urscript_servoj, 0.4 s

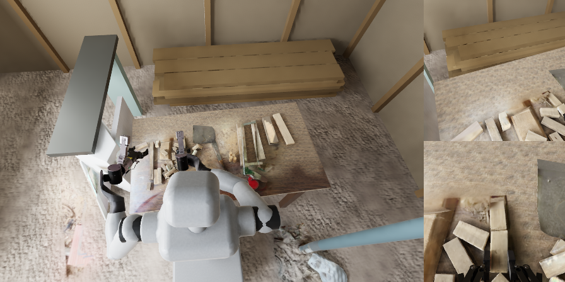R joints 39 -7 -67 -60 71 20 -60, 528 97 27, 70 5 -71, 6 -100 0, 22. L joints 10 29 -18 -115 -15 53 -29, 466 327 168, 79 -23 -57, -28 -96 0, 71. Camera -127 -40 1279, 49 -3 -87, -8 -100 -1
servoj([0.6865, -0.1232, -1.1678, -1.0497, 1.2424, 0.3435, -1.0529]) # right
rq_move(177) # right
servoj([0.1705, 0.4991, -0.3132, -2.0112, -0.2635, 0.9287, -0.5057]) # left
rq_move(0) # left

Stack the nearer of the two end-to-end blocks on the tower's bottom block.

servoj([0.7533, -0.0287, -1.2009, -1.2210, 1.2751, 0.5371, -0.9249]) # right
rq_move(195) # right
